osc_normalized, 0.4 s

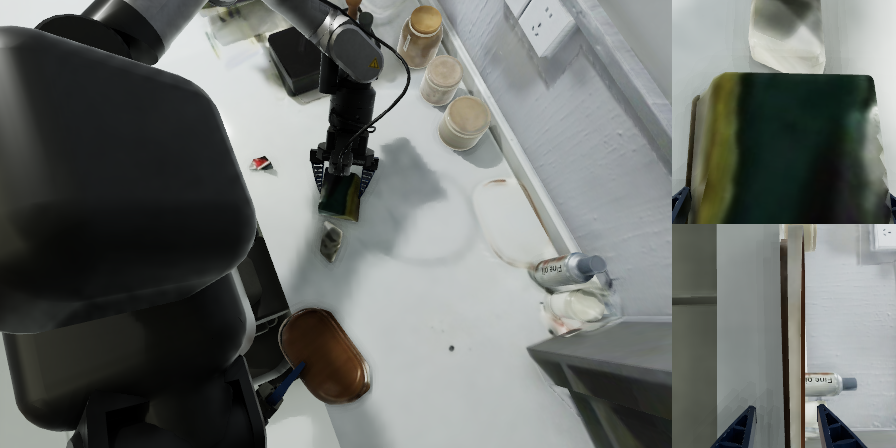R 71 -219 2, 91 42 -1, 1 0 100, 30. L 289 100 20, -36 -61 -70, -87 50 1, 84. Camera 174 -158 825, 9 23 -97, 93 -37 0

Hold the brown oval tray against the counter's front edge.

[0.000, 0.002, 0.005, 0.002, 0.006, 0.002, 1.00, 0.000, 0.000, 0.000, 0.000, 0.000, 0.000, 0.15]
